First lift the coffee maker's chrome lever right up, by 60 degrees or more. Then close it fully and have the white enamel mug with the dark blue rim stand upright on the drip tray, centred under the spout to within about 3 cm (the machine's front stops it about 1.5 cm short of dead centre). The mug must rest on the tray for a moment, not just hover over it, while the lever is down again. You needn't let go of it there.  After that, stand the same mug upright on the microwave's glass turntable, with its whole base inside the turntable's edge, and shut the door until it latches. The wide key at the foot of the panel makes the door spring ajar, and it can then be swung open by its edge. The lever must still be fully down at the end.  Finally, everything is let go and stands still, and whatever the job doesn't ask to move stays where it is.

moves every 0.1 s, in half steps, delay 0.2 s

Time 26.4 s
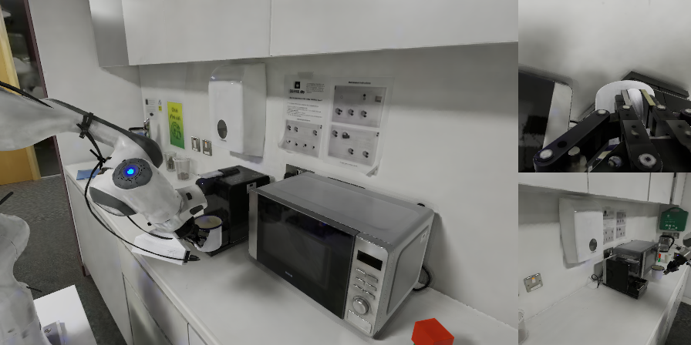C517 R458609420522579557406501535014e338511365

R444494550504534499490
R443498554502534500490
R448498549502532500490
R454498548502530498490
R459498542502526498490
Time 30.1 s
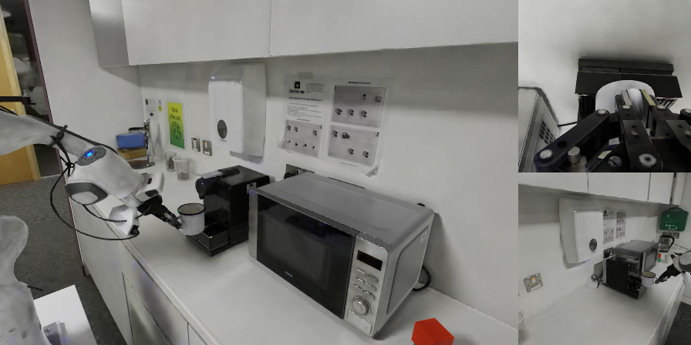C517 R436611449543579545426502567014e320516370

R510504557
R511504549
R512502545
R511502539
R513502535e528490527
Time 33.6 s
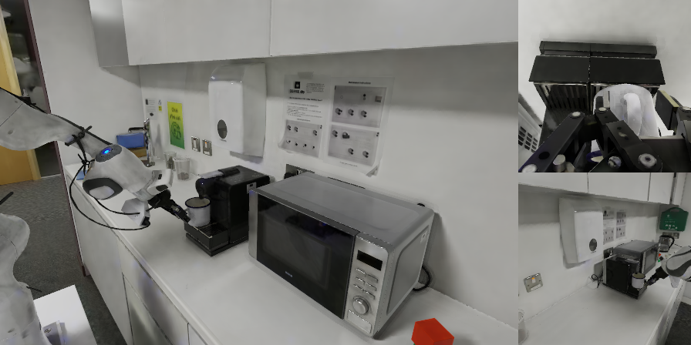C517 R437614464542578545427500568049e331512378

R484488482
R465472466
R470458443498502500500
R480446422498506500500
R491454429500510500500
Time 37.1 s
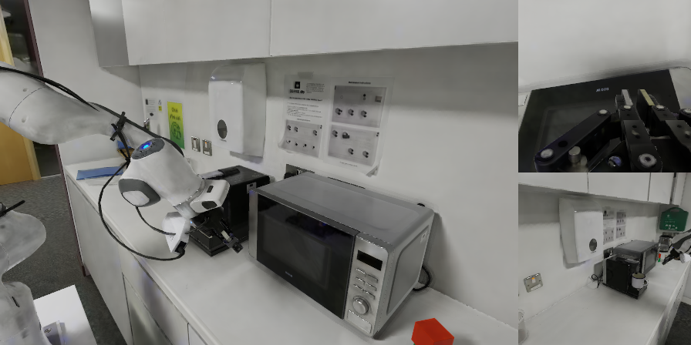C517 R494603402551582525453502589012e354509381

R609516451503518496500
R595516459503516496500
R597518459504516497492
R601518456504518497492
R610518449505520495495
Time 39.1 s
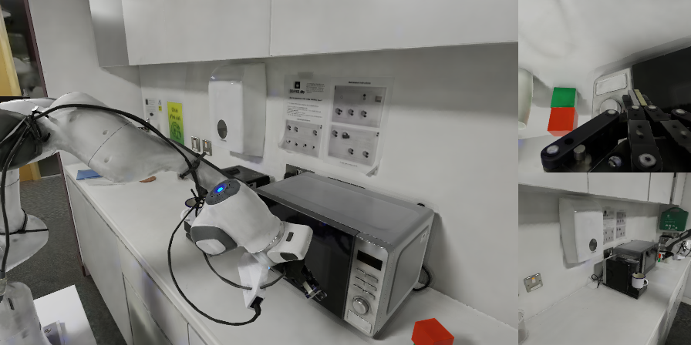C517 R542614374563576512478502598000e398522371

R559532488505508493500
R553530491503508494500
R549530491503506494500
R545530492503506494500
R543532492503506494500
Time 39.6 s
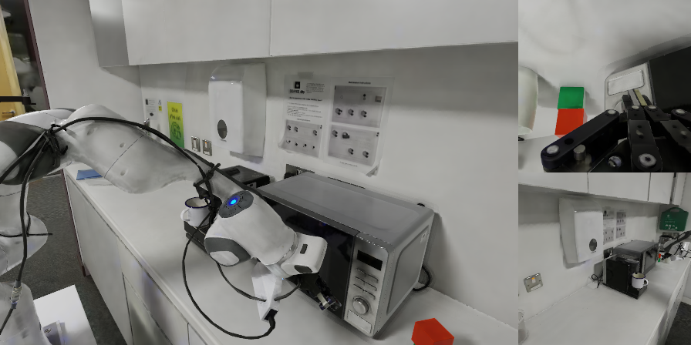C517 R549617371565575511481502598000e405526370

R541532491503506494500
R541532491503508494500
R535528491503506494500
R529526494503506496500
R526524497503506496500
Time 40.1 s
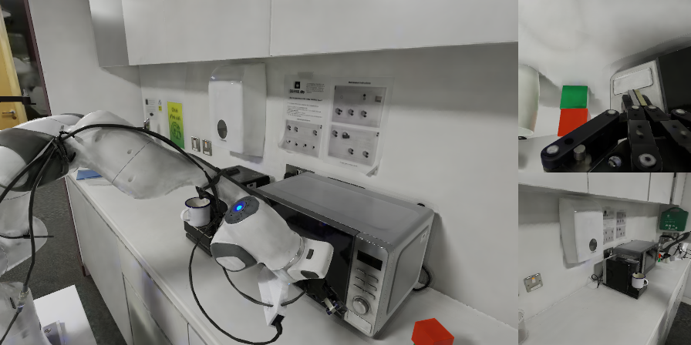C517 R552619370566574511482502598000e407528370

R524522497503506496500
R522522497503506496500
R520522497503504496500
R518520498
R514516500
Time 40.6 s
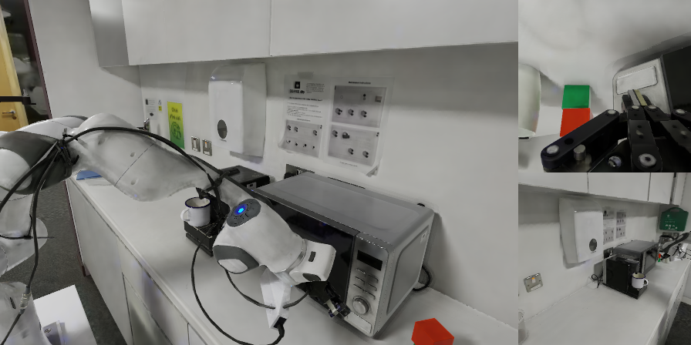C517 R554621370567574510484501599000e409530370

R510506501
R504498503
R500494502
R496494501
R494496499
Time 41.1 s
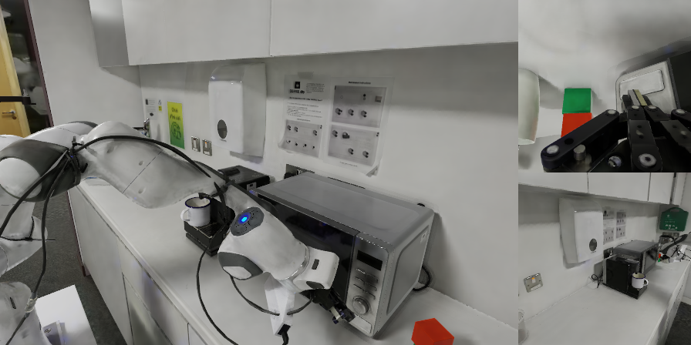C517 R556622370568573510484501599000e411532370

R494498497
R494498497
R494498497
R494498499
R492500501
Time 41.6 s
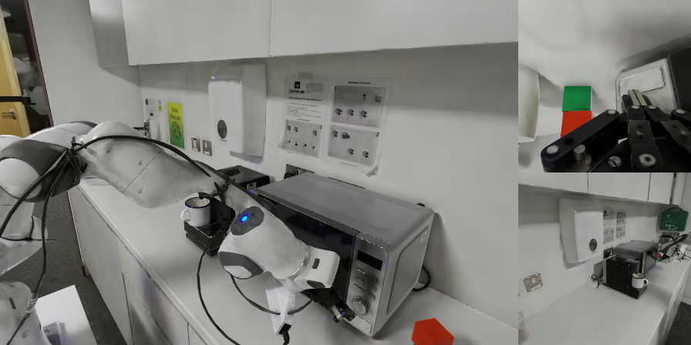C517 R556622370568572510484501599000e411532369

R492500503
R492500501
R492500501
R494500499
R494500501
R496500501
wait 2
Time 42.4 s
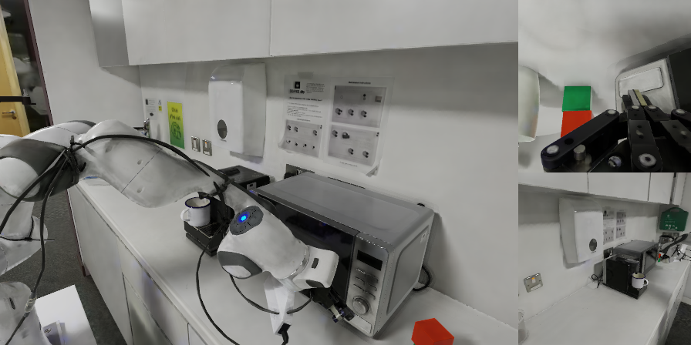C517 R556622370568573510484501599000e411532369

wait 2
R504520503
R509540509
R516558514
R524572517499502496500
R535564518499502494500
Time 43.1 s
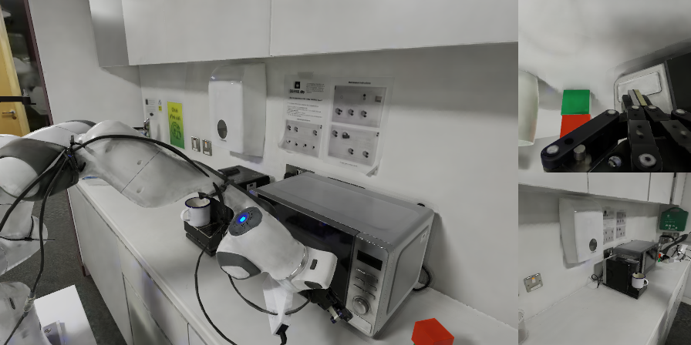C517 R554625371567574511484500599000e412533369

R541552519499502494500
R549530520499502494500
R553512521499502492500
R555504523499502492500
R556504525499504494500
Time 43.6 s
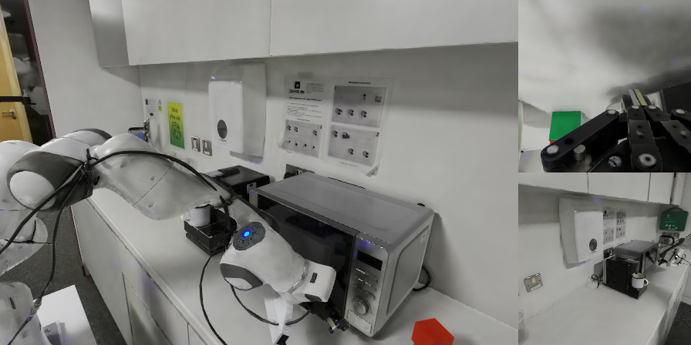C517 R556633374566574511483500599000e416537370

R554506525499504494500
R552508525
R547508522
R541508521
R521504509
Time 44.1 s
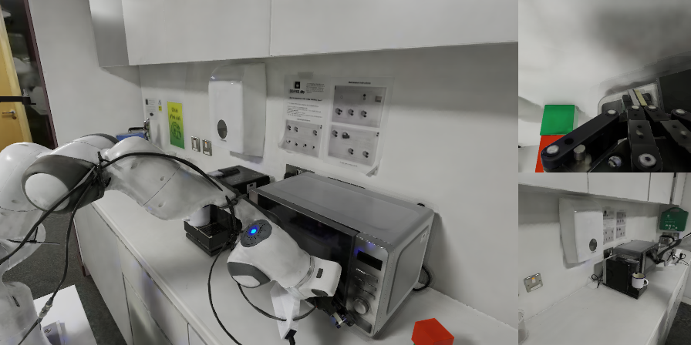C517 R560633376568573510484502599000e418539372

R503500496
R484478484
R464456474
R452414476
R445380479
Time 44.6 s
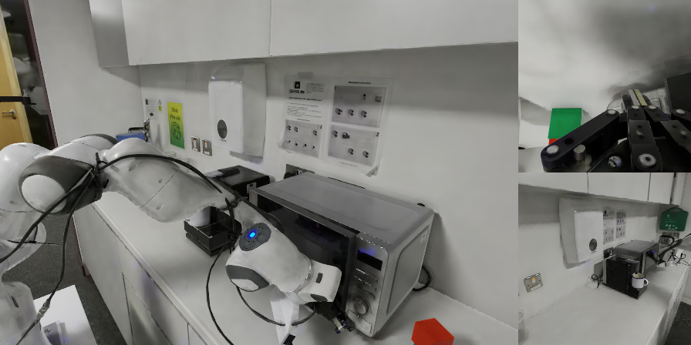C517 R558633372568573510485501599000e415537371

R442358491500496502500
R439354500499490508500
R446354505498486514500
R455356508494484519500
R465360513495484521500
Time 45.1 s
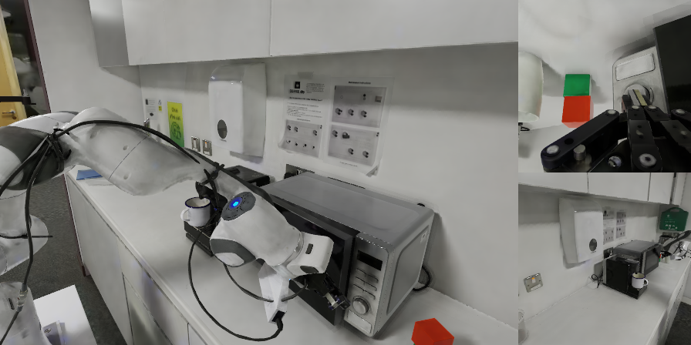C517 R551608370567573513480501598000e403525370

R476360515494484519500
R490360519494484519500
R501362520493482521500
R523402537494486517500
R545444549494490513500
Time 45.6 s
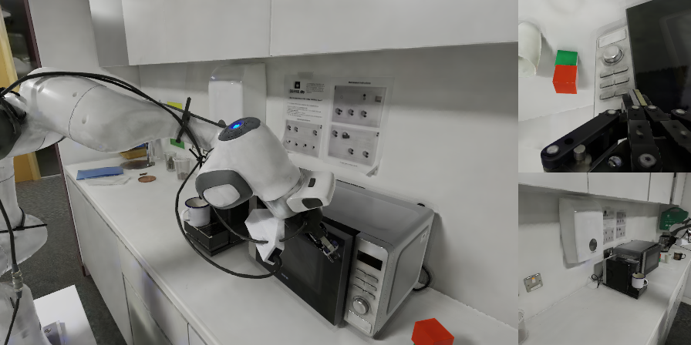C517 R542577374553582519465501594000e392518371

R557482553495494511500
R565504548495496509500
R560512530497500506500
R555514521
R550512516
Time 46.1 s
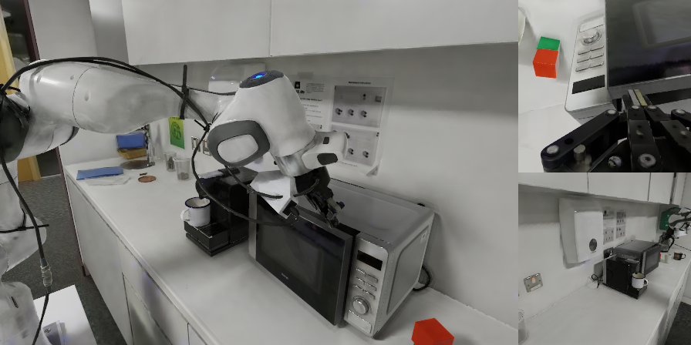C517 R545572382547586521459500591000e395520372

R545510516
R543510517496502503500
R538510515
R538510515
R538512515
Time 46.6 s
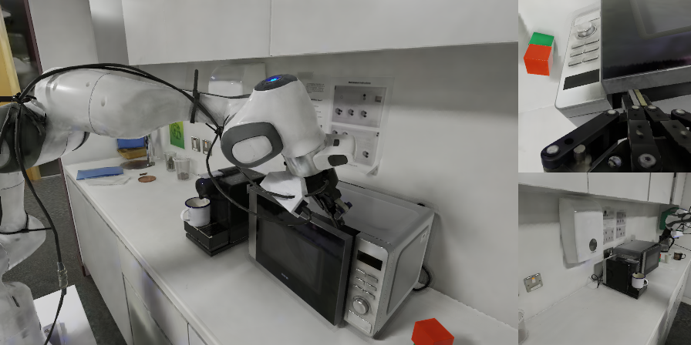C517 R549573386546586521458500591000e400523373

R538512513
R534510510
R531506504
R527504503
R524504501
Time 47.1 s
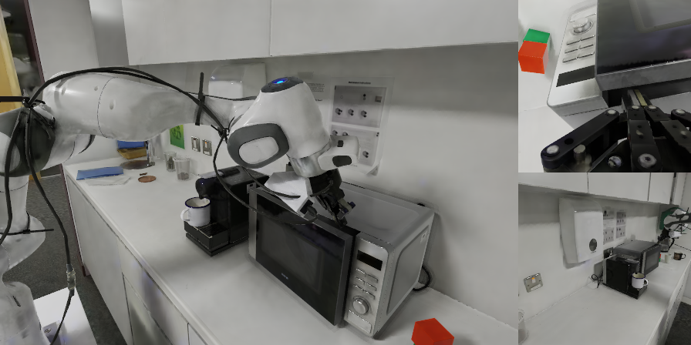C517 R551574388546586521458500591000e402524373

R524504501
R524506501
R522504501
R518502500
R512498498
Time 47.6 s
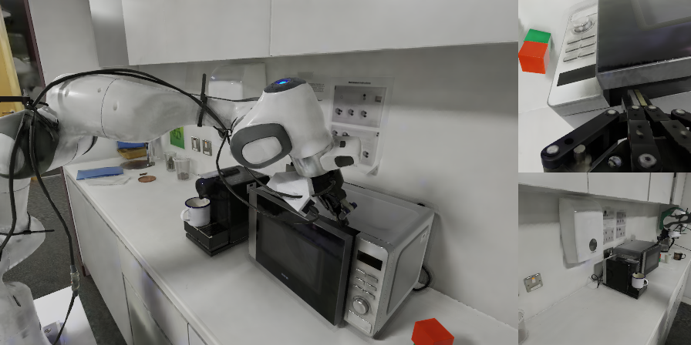C517 R553575388546587520459500591000e404525373

R504494497
R500494498
R496496499
R496498501
R494502501
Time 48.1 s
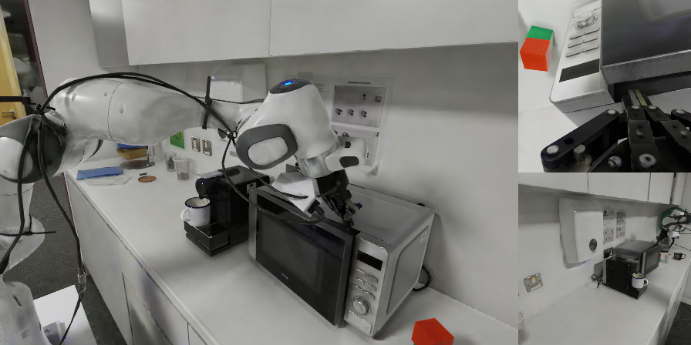C517 R554575388546587519460501592000e405527374

R494502501
R496502501
R496502501
R496502501
R496502501
R496502501
R496502501
R496500501
R496500499
R496498499
R496498501
R496498501
R498498500
hold
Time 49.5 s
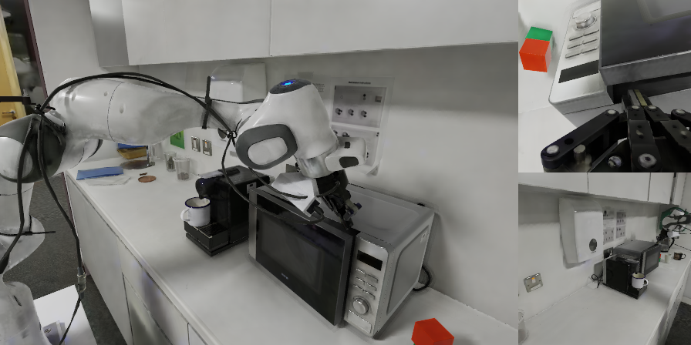C517 R554575388546587519460501592000e405527374

hold
R502508500
R502516502
R503524504
R505526505
R507518505
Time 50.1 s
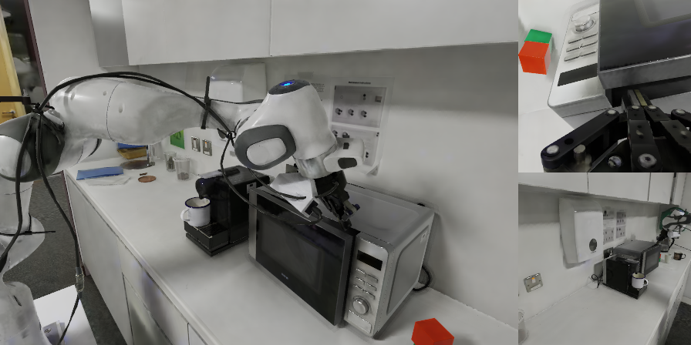C517 R553577388545587519460500592000e405526374

R507508505
R493504491
R479502479
R453506464502496498500
R433510454502494498500
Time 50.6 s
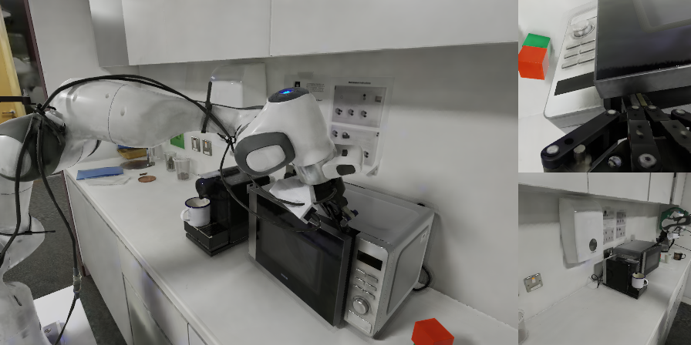C517 R552579388545587519460501592000e403525374

R434508458502494498500
R423508464501492496500
R415506471503492496500
R408508472503490496500
R400504473503492496500
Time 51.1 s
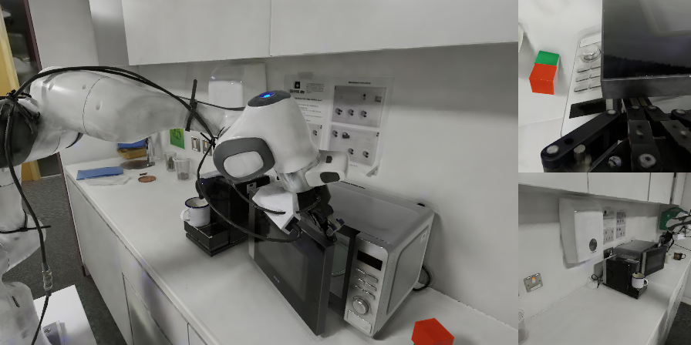C517 R539581379544588519458501591000e392518372

R396500475503492496500
R394498480501492496500
R395496486501492496500
R396494492501492494500
R396494494501494494500
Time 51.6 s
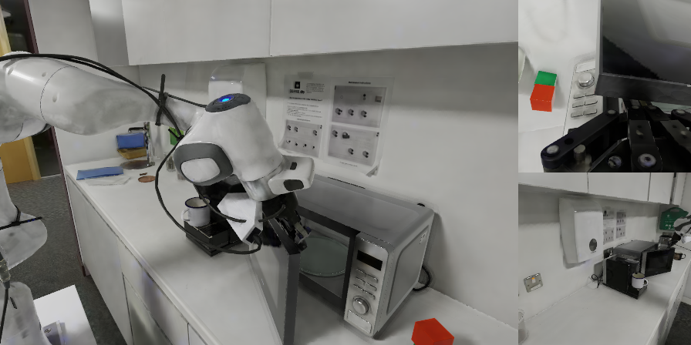C517 R523582375543588521455500589000e378513373

R397494497501494494500
R398494503501494494500
R400492505501494494500
R401490511501494494500
R403490517503494494500
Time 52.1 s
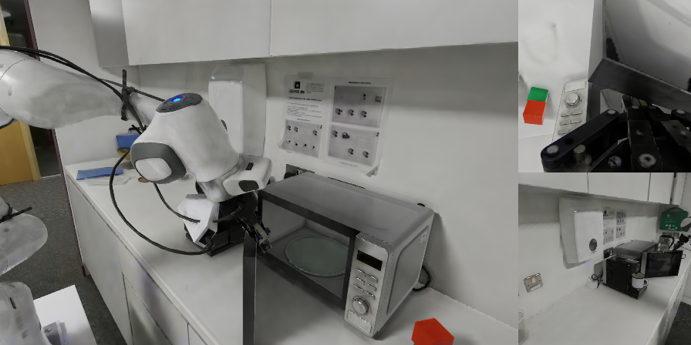C517 R504583375542588523452500588000e360509375

R404488521503492494500
R405488529503492494500
R404488537501492494500
R405488545501492496500e393520502
R408486552501490496500e395524502
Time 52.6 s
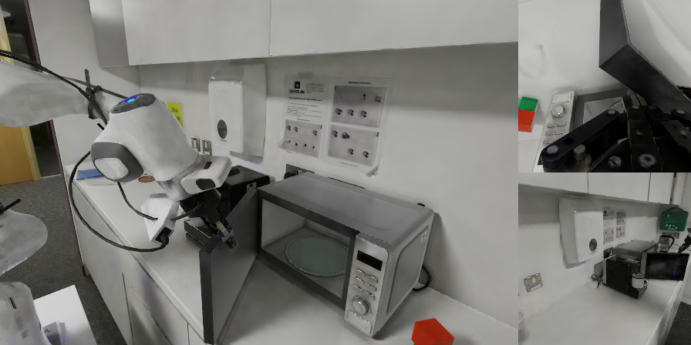C517 R486583377542587524450501587000e343510377

R416486553504492497500
R428484548504494497500
R441484540
R460484530
R469484528
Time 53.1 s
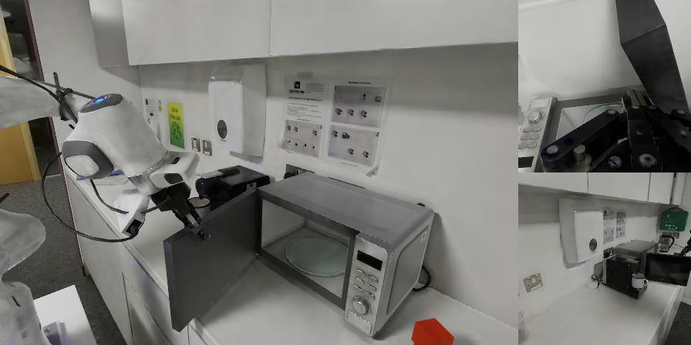C517 R471583385542587526446501584000e327513378

R477484527502498498500
R482482529
R485482526
R487480526
R489480524
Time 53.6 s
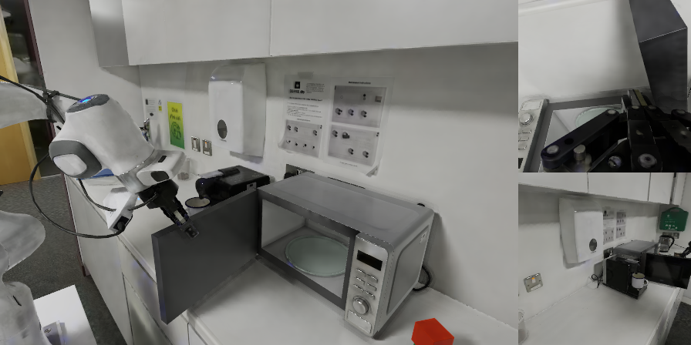C517 R465584389542587526445501583000e320516378

R489480524
R489480524
R495480521
R498480518
R504480516
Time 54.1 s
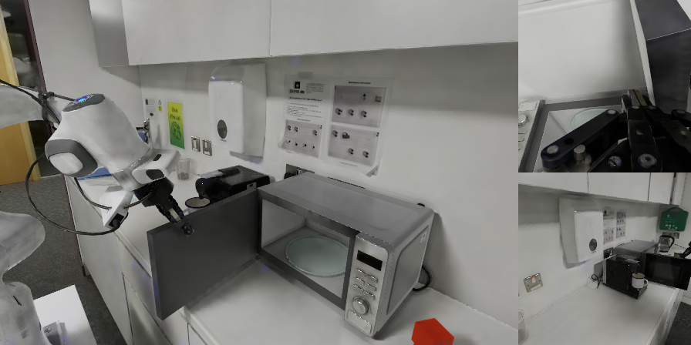C517 R462584390542587526445502583000e317518378

R506482515
R506482515
R506482515
R508482513
R507482509
R507486505
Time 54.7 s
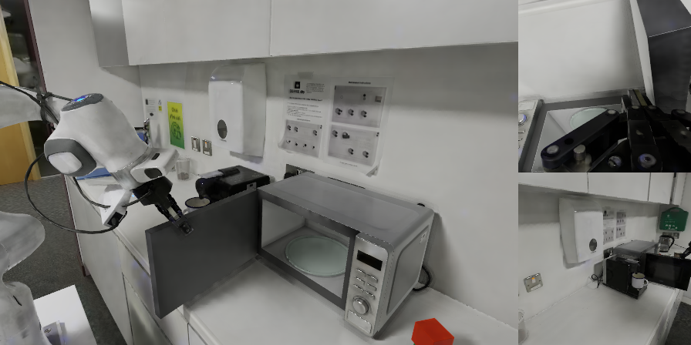C517 R462583392542587527445501583000e316518379

R504492501
R504498497
R503502496
R503504496
R503504496
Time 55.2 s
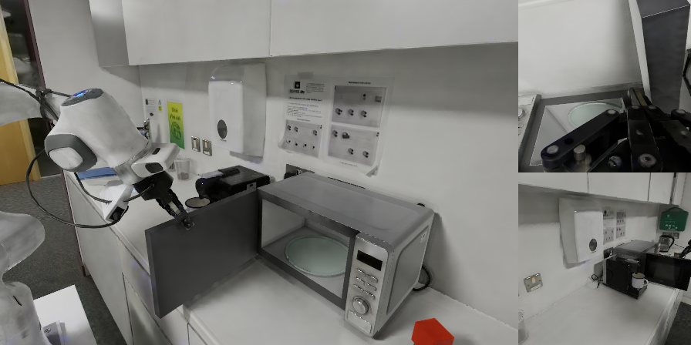C517 R462581393543586527445501583000e316518379

R503504496
R503502496
R503500496
hold
hold
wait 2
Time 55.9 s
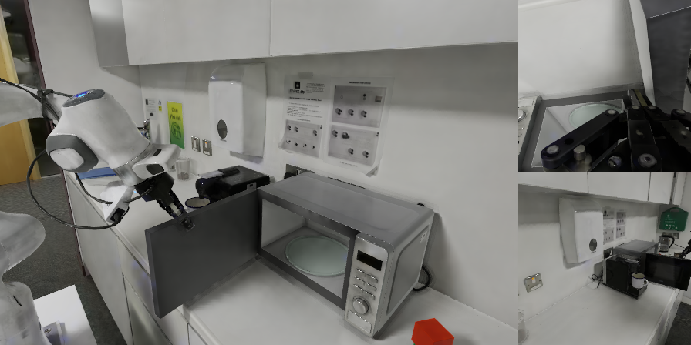C517 R463581392542586527445501584000e317518379

hold
R504474499500496500500
R510446499
R497426523500492500514
R484420545498490500505
R466446563498490500509
R452472577498492500500
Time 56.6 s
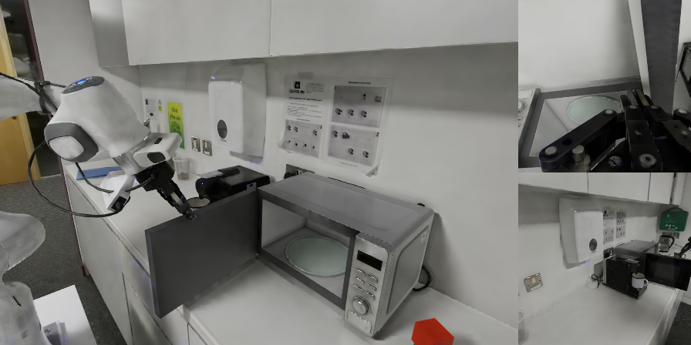C517 R463573395542586529442500582012e316518379

R443492584498494500506
R452500563
R450508561502496498509
R446516564504496497508
R441520574504496497508
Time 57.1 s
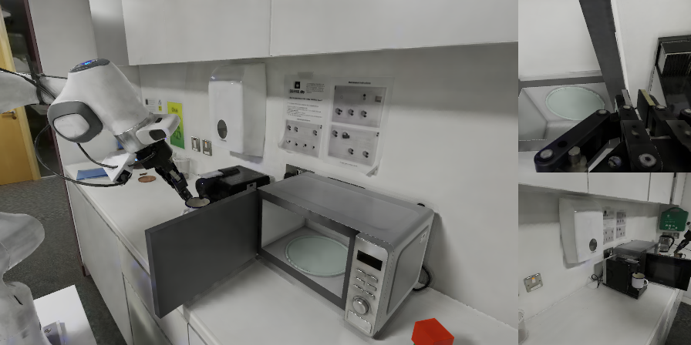C517 R457568408540587530438502578014e312521379

R451518559e460526473
R451520559503498496510e462526469
R454524563505498493510
R453530573505496491507
R465524555505498491500
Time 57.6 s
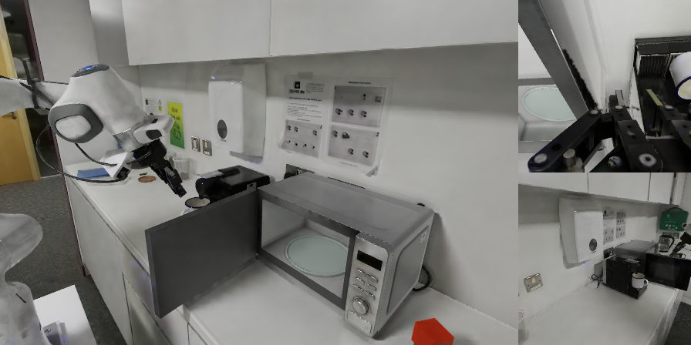C517 R448571422538587533434500575032e307524377

R465526557505498491510
R463528559507498491510
R459532572507498491507
R467526553505500491500
R469530553505500491510
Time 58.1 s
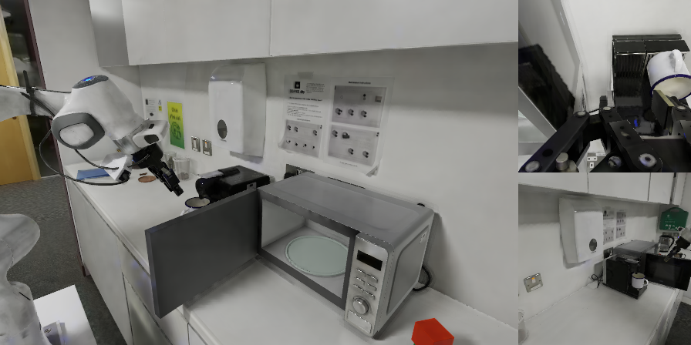C517 R442576434538585536431500573042e304526375

R469534557507498491510
R466542567507496489507
R472534550505498491500
R478544547507498491500
R486548544507498491500
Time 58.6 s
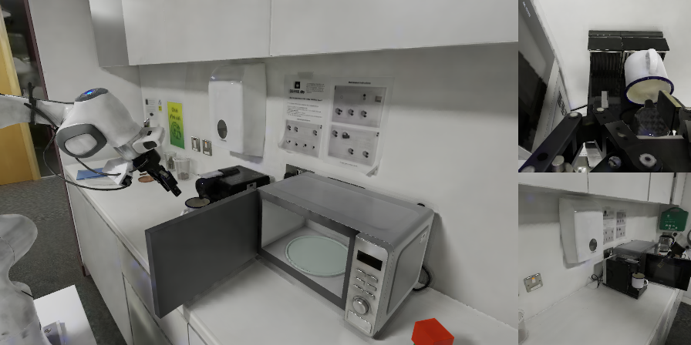C517 R436582446539584539429501570052e304526373

R488552544509498491500
R489552540507498493500
R492538527505498493500
R496532519505498493500
R500526514505498493500
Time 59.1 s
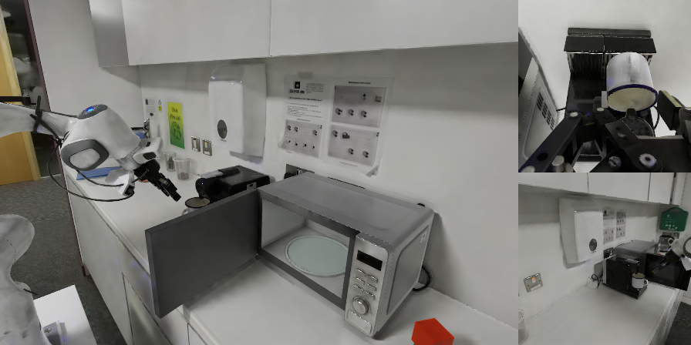C517 R433591455540581542428500569052e306524371

R500526512503498494500
R499524510503498494500
R499522510503498492500
R499520508503498492500
R497520506501498492500
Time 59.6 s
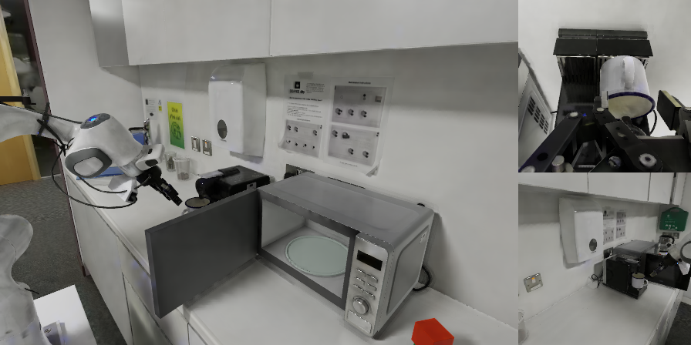C517 R433594457540580544427499569052e309522371

R497518506501498494500
R498512502501498494500
R498508500501498494500
R499504496501498494500
R497502496501498494500
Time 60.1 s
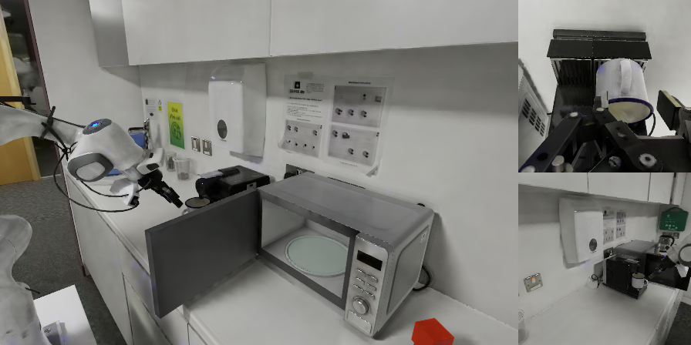C517 R433597459540580544427499568052e312521372

R497500496503498494500
R497500496503498494500
R497500496501498494500
R499500494
R499498494
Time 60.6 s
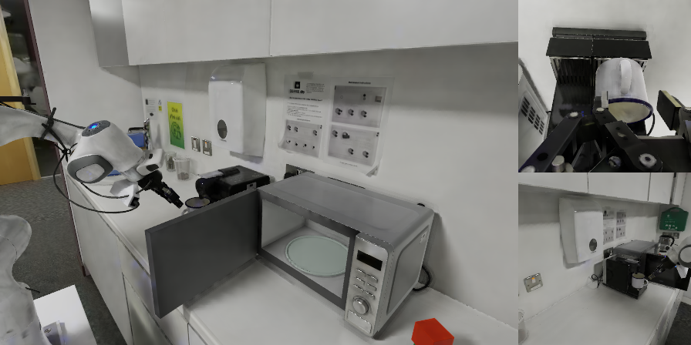C517 R433598459542579545426500568052e312520371

R499498496
R500496498
hold
hold
hold
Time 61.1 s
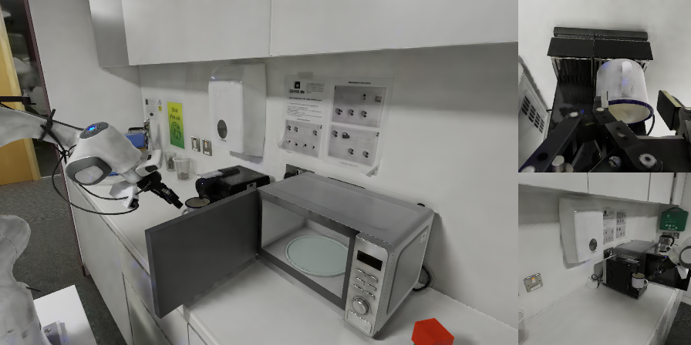C517 R433598459542579545426501568052e312520370

hold
hold
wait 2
R505526505500502502500
R510546513
R512546515
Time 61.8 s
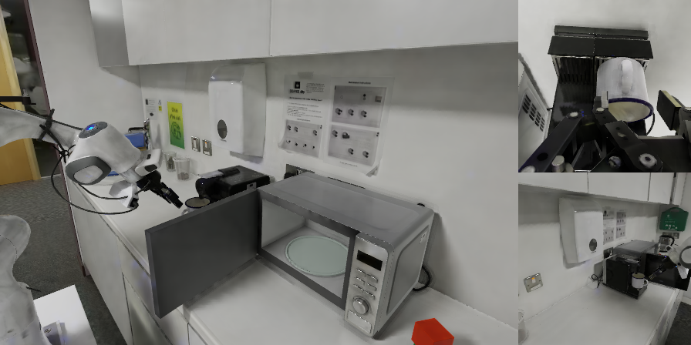C517 R433597458543578545426501568052e313520370

R515552520498502500488
R517550522500502500488
R517548524500502500492
R515542522
R515536520
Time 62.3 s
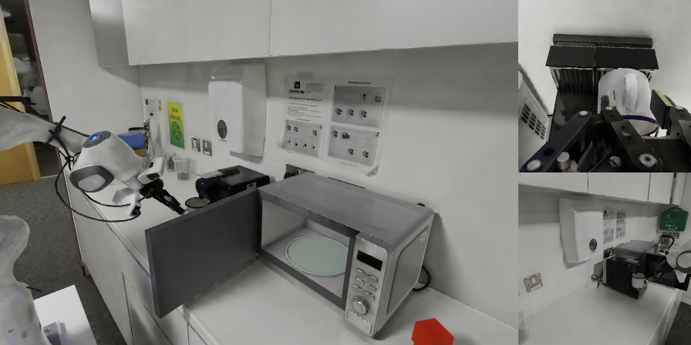C517 R435606460544578544428501569040e319517373

R513528522
R513522522
R511514523
R511512525
R514512526
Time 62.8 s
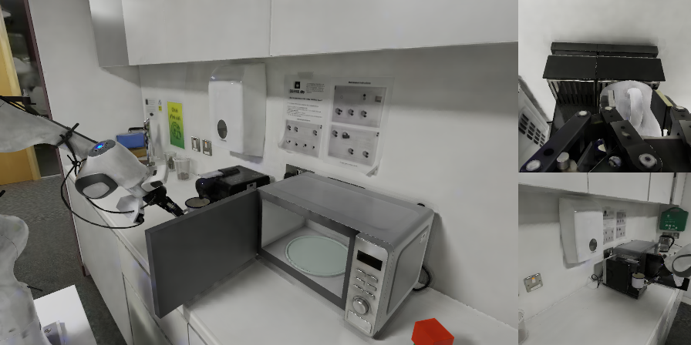C517 R436611460544579544428502569040e326514375

R514514526
R513512524
R511508521
R509504519e519494520
R508502517e514496516
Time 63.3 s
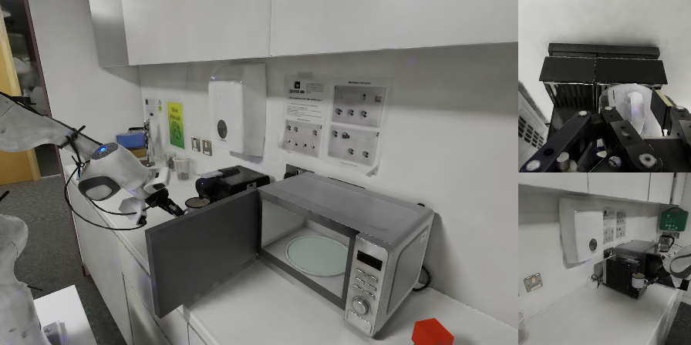C517 R437613462544579544428502569040e329513376

R508500517
R512498513
R513500510
R511502507
R506502503
